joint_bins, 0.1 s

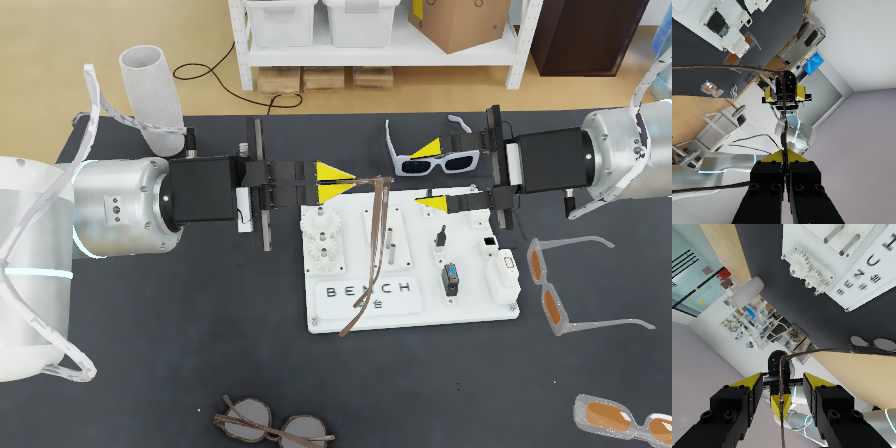R joints 38 -29 -29 107 62 35 21, 554 -67 246, 2 98 -19, -74 -11 -67, 43. L joints 16 -27 -22 134 -70 43 15, 498 25 297, -7 -99 14, 69 5 72, 3. Camera 110 35 685, 65 -1 -76, -1 -100 0

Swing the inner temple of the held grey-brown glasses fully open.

128 128 128 128 128 128 128 132 128 128 128 128 128 128 128 0
